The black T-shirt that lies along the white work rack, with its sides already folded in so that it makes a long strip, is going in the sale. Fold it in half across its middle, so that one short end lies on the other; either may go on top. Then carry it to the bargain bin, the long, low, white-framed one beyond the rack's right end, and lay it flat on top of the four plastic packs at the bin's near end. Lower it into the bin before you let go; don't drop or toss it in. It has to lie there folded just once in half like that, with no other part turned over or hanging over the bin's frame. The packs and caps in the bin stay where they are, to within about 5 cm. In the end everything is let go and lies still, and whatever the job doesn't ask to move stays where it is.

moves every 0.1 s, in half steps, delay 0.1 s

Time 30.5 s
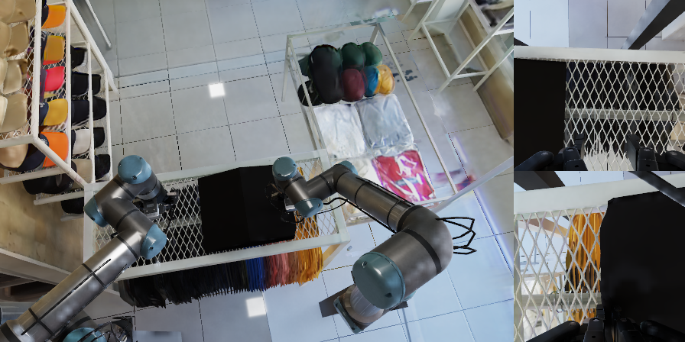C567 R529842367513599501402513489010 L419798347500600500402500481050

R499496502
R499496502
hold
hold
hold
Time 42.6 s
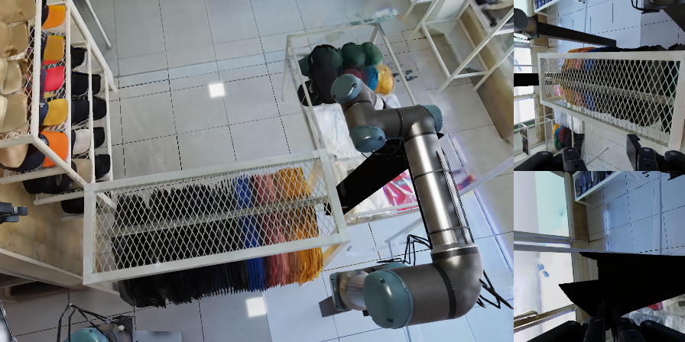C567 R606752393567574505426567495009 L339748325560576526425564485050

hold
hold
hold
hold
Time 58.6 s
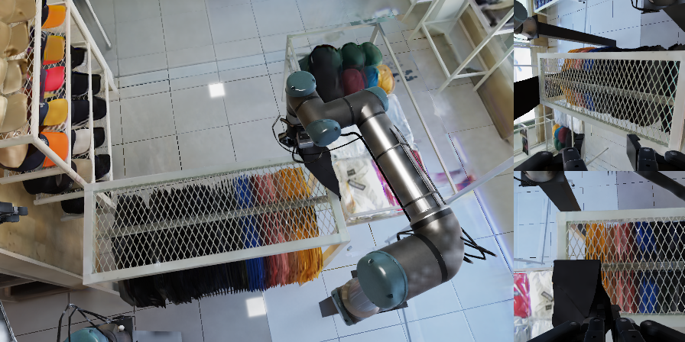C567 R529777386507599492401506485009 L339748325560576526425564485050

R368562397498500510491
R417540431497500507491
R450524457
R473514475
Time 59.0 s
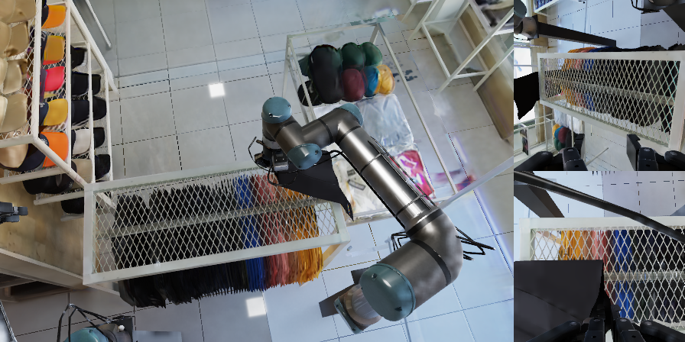C567 R511785373502600491401500485009 L339748325560576526425564485050

R488508487
R494504493
R498504495
hold
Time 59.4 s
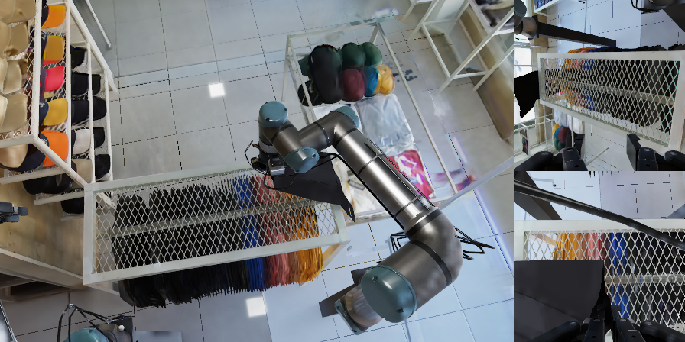C567 R509786371501600491401500485009 L339748325560576526425564485050

hold
hold
hold
R490500505
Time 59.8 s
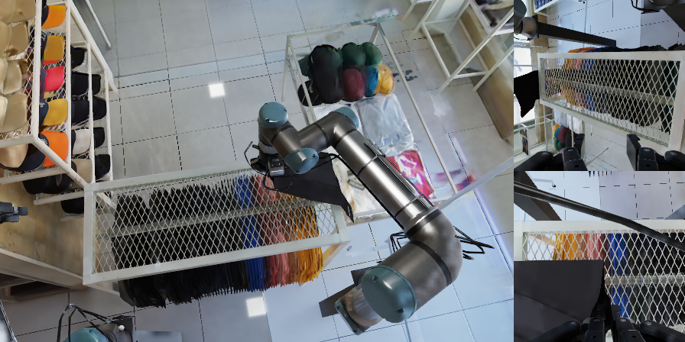C567 R509786371501600490401500485009 L339748325560576526425564485050

R459506516503500499491
R411518530
R352534543505500498491
R290560549507500498491
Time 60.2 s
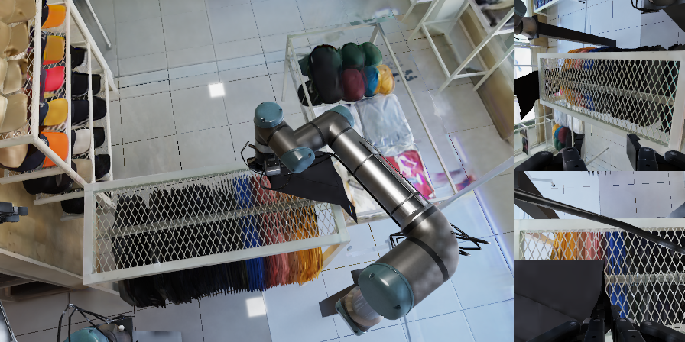C567 R505787372501600491401500485009 L339748325560576526425564485050

R233590542507500498491
R278578529506500500491
R246606508506500500491
R311584499
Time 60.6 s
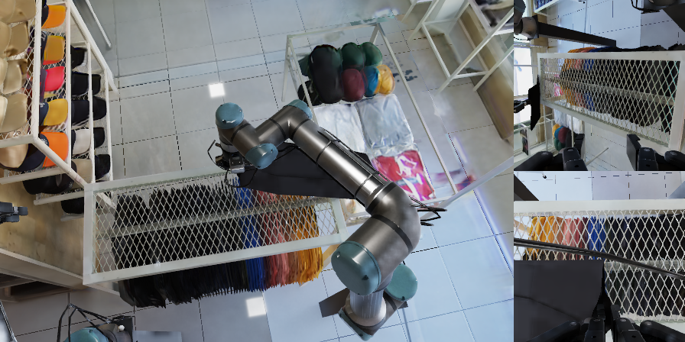C567 R475797378502600494401501485009 L339748325560576526425564485050

R270616479506500500491
R236652451506500500491
R282630453
R259662423506500502491
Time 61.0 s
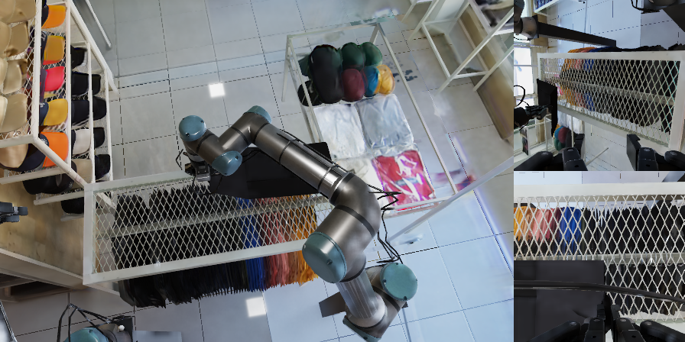C567 R451809376502600496401501485009 L339748325560576526425564485050

R325622436
R309650411
R306670388504500501491
R344638405
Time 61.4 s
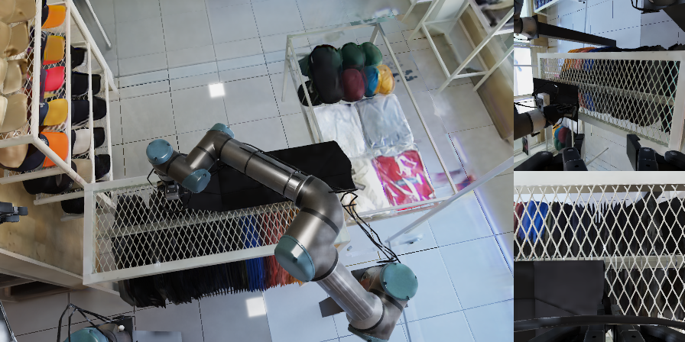C567 R426826367501600497401501485009 L339748325560576526425564485050

R351646392504500501491
R373636397
R399614413
R430582436
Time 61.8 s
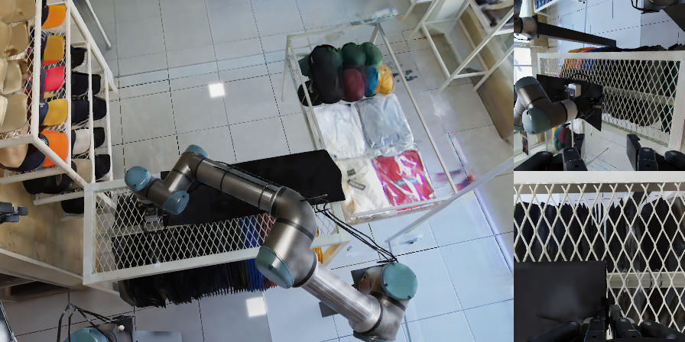C567 R407843355501600499401500485009 L339748325560576526425564485050

R458552460
R478530479
R489516489
R495510496
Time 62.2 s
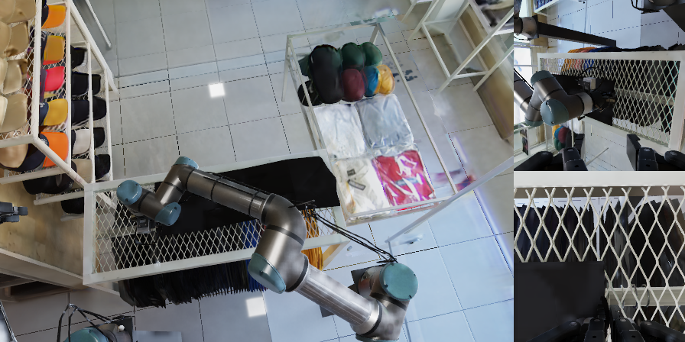C567 R401851348500600499401500486009 L339748325560576526425564485050

R498506499
R498504499
hold
hold
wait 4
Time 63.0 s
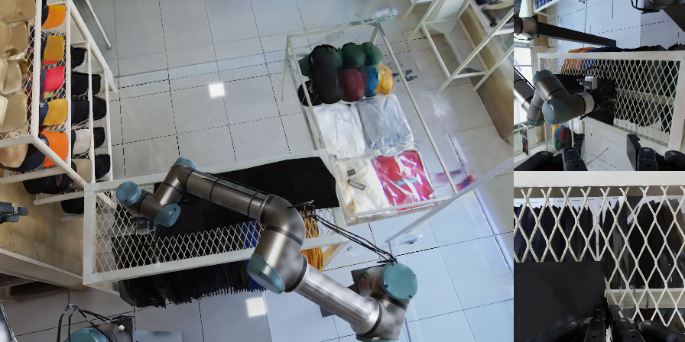C567 R400851348500600499401500485009 L339748325560576526425564485050

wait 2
R502488501502500501540
R502476501502500501540
R502464501502500501540
R500454500502500501540
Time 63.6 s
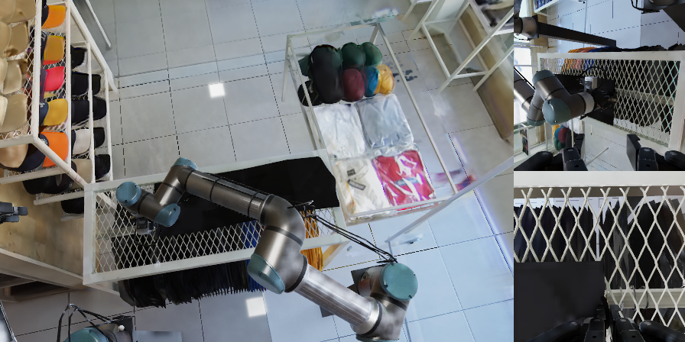C567 R400851348501600499401500485016 L339748325560576526425564485050

R499446502500500500527
R497442501499500502511
R499444502
R499456502
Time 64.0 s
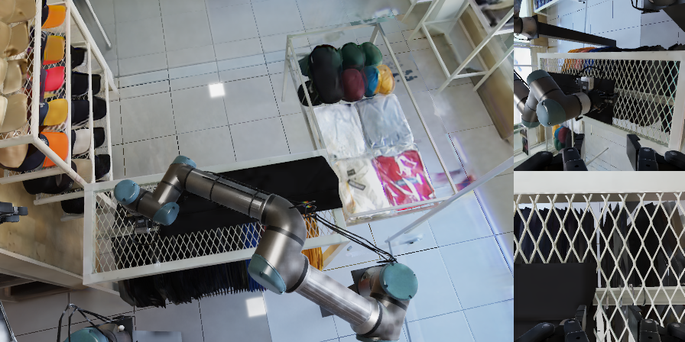C567 R400845348501600499401501485050 L339748325560576526425564485050

R499468502
R499478504
R499486504
R499488504
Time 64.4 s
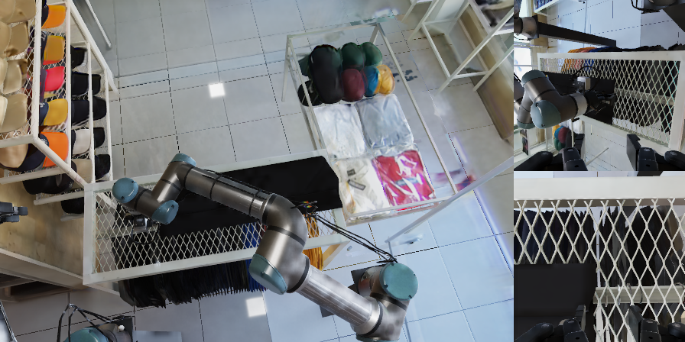C567 R400843348500600499401500485050 L339748325560576526425564485050

R499490504
R499494504
hold
hold
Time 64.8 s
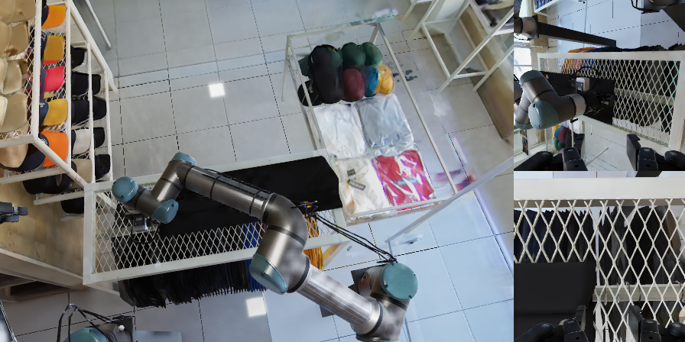C567 R400841348500600499401500485050 L339748325560576526425564485050

hold
R505502504501504498500
R516502513501512498500
R536502529501526498500
R561504547500542500500
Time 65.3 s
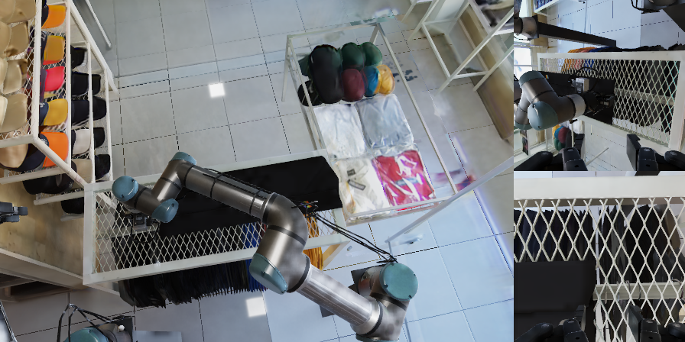C567 R401841349500600499401500488050 L339748325560576526425564485050

R589506565500560500500
R616506577500576500500
R643508584500590500500
R669512583500600500500
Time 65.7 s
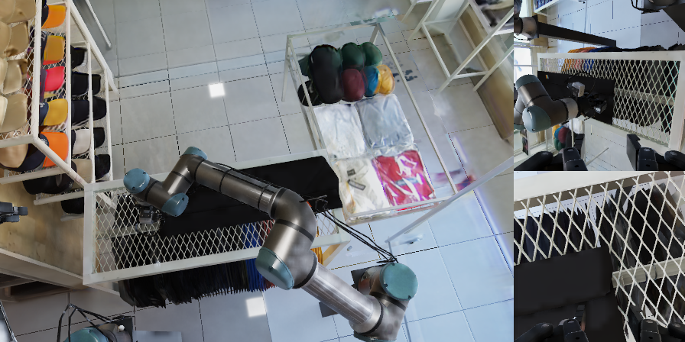C567 R412841357500600500401500514050 L339748325560576526425564485050

R691516577500610500500
R711520565500614500500
R723524551500618500500
R729526534500616500500
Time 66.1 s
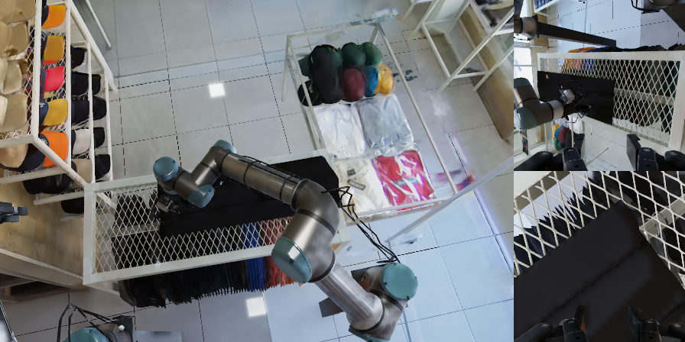C567 R431842366500600500414500551050 L339748325560576526425564485050

R729530519500612500500
R720530502500606500500
R704530489500598500500
R679528482498586499500
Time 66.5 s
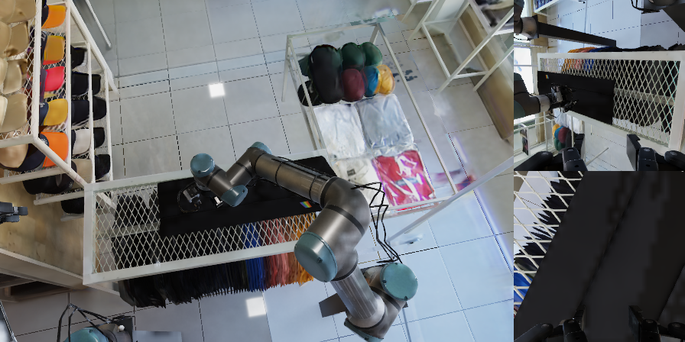C567 R458845369500600500447500585050 L339748325560576526425564485050

R648526478498570499500
R609520480498550499500
R570514485500532500500
R540510490500518500500
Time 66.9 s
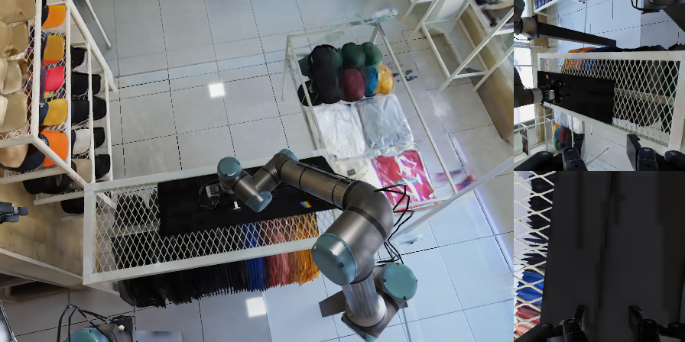C567 R477848367500600500475500597050 L339748325560576526425564485050

R522506494500510500500
R510504495
R506504496
R503504497
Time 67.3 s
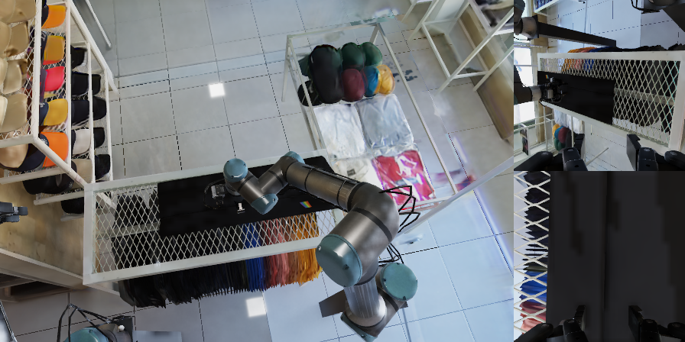C567 R480848367499600500481500598050 L339748325560576526425564485050

R503504499
hold
hold
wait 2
R501512498501500498460
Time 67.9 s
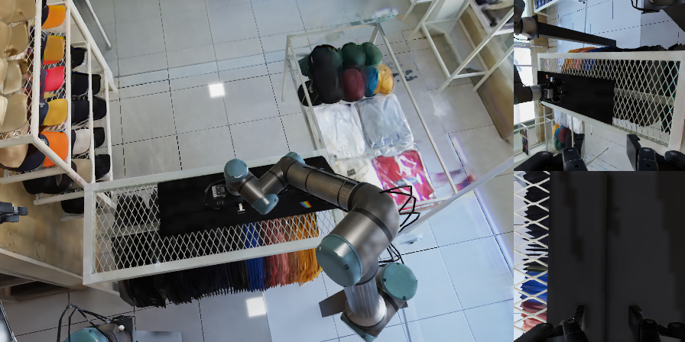C567 R481849366500600500481500598050 L339748325560576526425564485050

R502524494501502498460
R505534493500504500460
R504540491500504500460
R503532493500502500468
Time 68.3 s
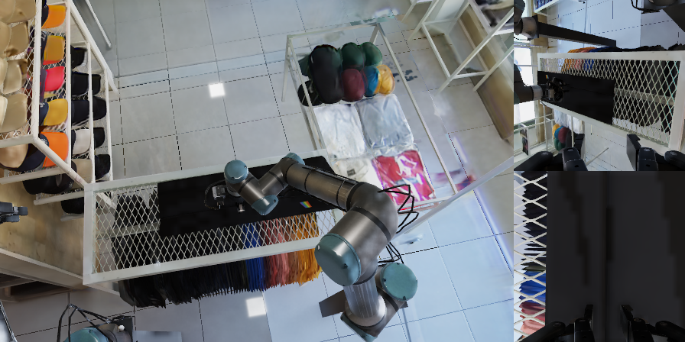C567 R481851366500600500482500598025 L339748325560576526425564485050

R502524494500502500483
R501514496500500500490
R502512494498500499491
R502508494498500499491
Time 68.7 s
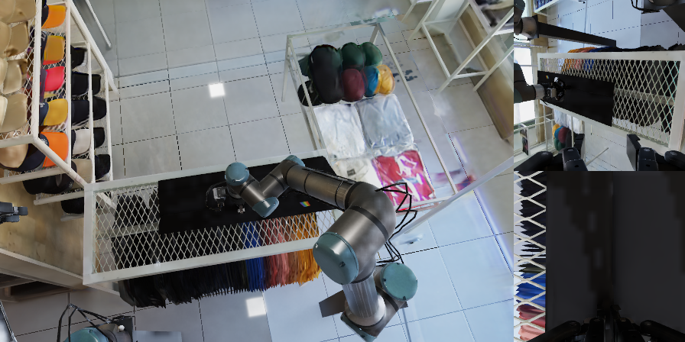C567 R481853366499600501483499599009 L339748325560576526425564485050

R502508494
R502508494
R502508494
R502506494
R502496490
R503484486
R504472484
R503462482
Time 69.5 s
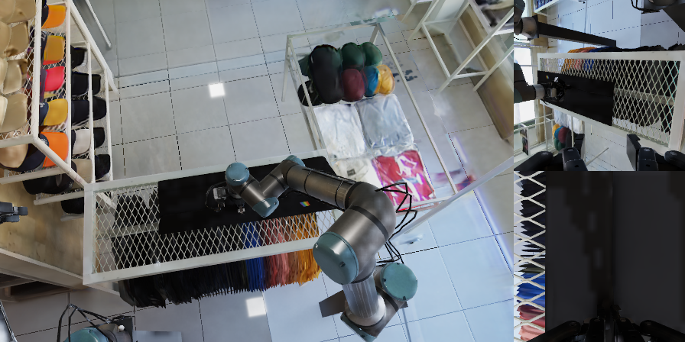C567 R481853366499600500483500599009 L339748325560576526425564485050

R502456484
R502452484
R500450485
R499452487
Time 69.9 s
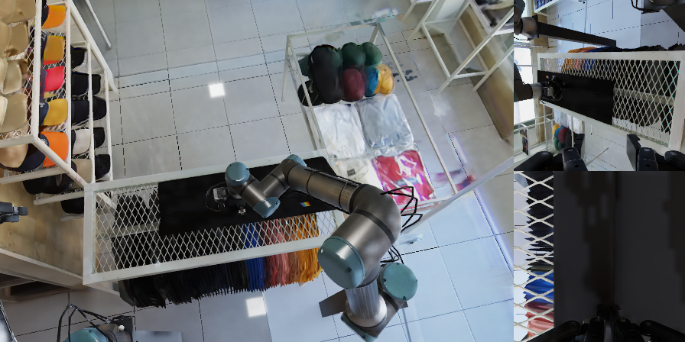C567 R482849364500600500483500599009 L339748325560576526425564485050

R498462489
R498474493
R498484495
R499490497
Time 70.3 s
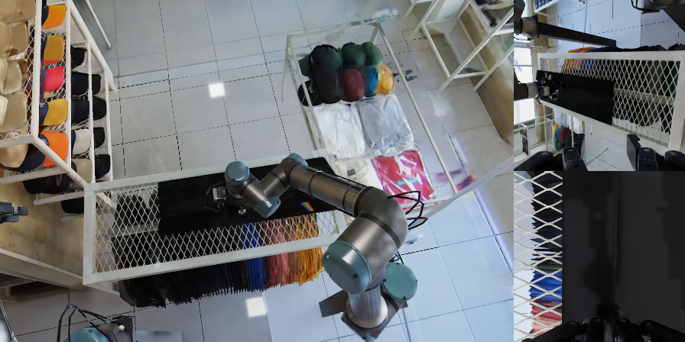C567 R482844362500600500483500599009 L339748325560576526425564485050

R498494499
R498496499
hold
hold
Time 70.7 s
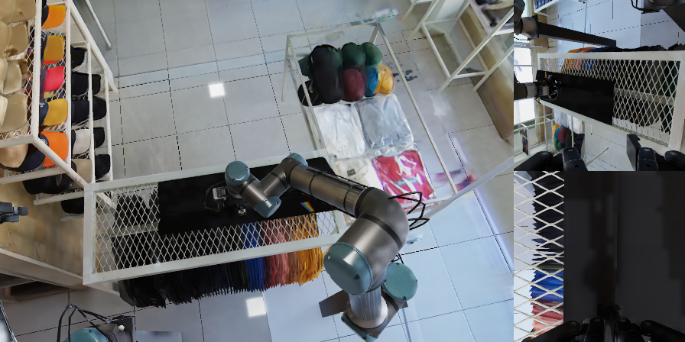C567 R482844362500600500483500599009 L339748325560576526425564485050

R499492491
R503484482
R504478474
R506474468
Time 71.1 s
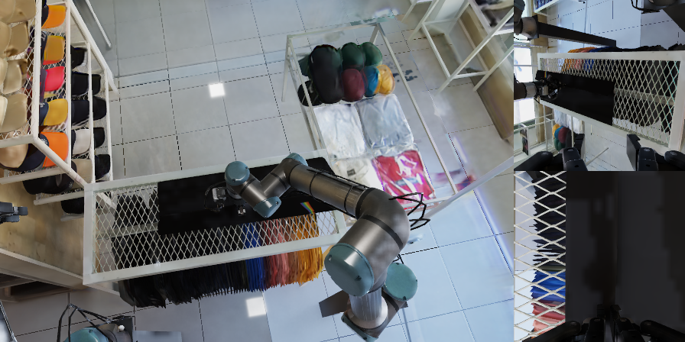C567 R482842361500600500483500599009 L339748325560576526425564485050

R508474462
R508472462
R509476465
R510482463
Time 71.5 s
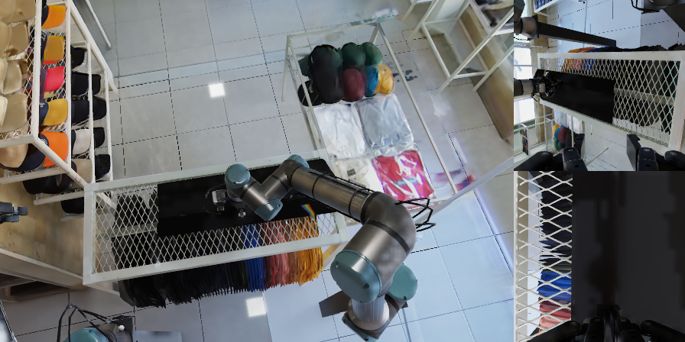C567 R483839357499600500483500599009 L339748325560576526425564485050

R510488459
R511492455
R510496452
R511496451
